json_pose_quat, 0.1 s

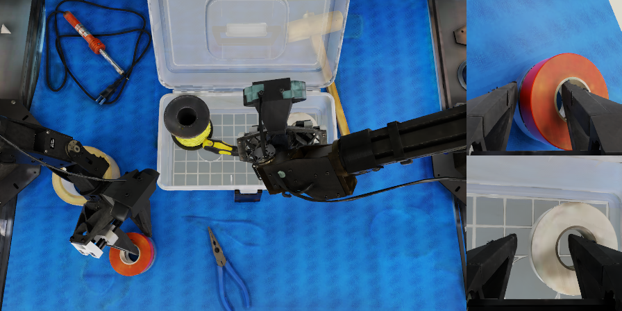R 48 -90 28, 54 -20 -81, 3 -96 26, 40. L -159 174 40, -61 -41 -68, -79 40 46, 29. Camera -138 10 678, 20 0 -98, 1 -100 0
{"right": {"position": [0.048, -0.090, 0.028], "rotation": [0.122, 0.951, 0.052, 0.279], "gripper": 0.040}, "left": {"position": [-0.159, 0.174, 0.040], "rotation": [0.400, 0.547, -0.735, -0.018], "gripper": 0.029}}

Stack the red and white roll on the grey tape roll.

{"right": {"position": [0.049, -0.090, 0.029], "gripper": 0.000}, "left": {"position": [-0.159, 0.173, 0.041], "rotation": [0.406, 0.548, -0.731, -0.016], "gripper": 0.042}}
